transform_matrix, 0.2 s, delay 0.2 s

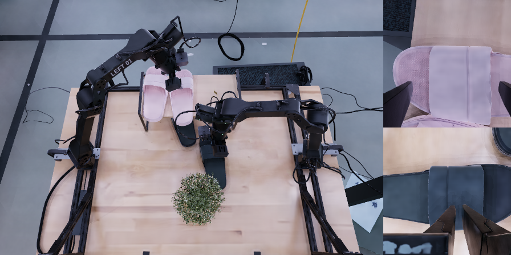R 44 -71 100, -23 19 -96, 97 9 -21, 5. L 274 61 233, 4 -41 -91, -99 -12 1, 79. Camera -293 3 1050, 40 1 -92, 0 -100 -2
right matrix: -0.050 0.973 -0.226 0.044 0.978 0.094 0.188 -0.071 0.204 -0.212 -0.956 0.100; gripper: 0.005
left matrix: 0.115 -0.993 0.039 0.274 -0.904 -0.121 -0.410 0.061 0.412 0.012 -0.911 0.233; gripper: 0.079

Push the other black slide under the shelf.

right matrix: -0.053 0.976 -0.209 0.039 0.976 0.095 0.196 -0.071 0.211 -0.194 -0.958 0.100; gripper: 0.002
left matrix: 0.114 -0.993 0.037 0.273 -0.904 -0.120 -0.410 0.061 0.411 0.013 -0.911 0.234; gripper: 0.080
